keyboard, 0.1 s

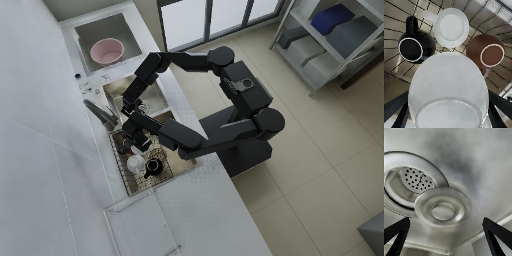R -416 1181 631, -16 98 10, -57 -1 -82, 99. L -271 936 301, -4 100 -8, -81 1 59, 94. Base. Camera 1221, 0 92 39, 100 0 0

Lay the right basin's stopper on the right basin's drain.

R> f1 L> r19 s5 k1 e1 j1 x41
